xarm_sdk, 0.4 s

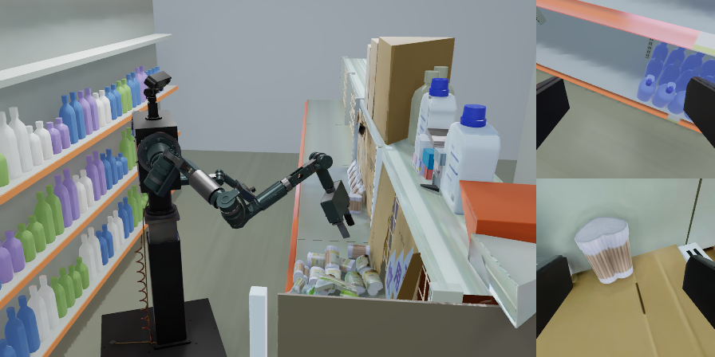R 650 -628 105, 40 -13 -91, 58 80 14, 75. L 602 422 -209, 75 2 -67, 2 -100 -1, 80. Base. Head -31 36. Camera -78 -2109 885, 26 90 -34, 96 -28 0
right.set_servo_cartesian([650.4, -627.5, 104.5, 171.3, 23.7, 140.6])
right.set_gripper_position(799)
left.set_servo_cartesian([602.0, 421.8, -209.4, -179.1, -48.3, 0.3])
left.set_gripper_position(850)
base.move(0.0, 0.0, 0.0)
head.move(-31.0, 36.0)

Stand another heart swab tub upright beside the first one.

right.set_servo_cartesian([651.2, -649.7, 81.2, 179.5, 22.3, 151.7])
right.set_gripper_position(796)
base.move(-0.1, 0.0, 0.0)
head.move(-30.8, 35.9)
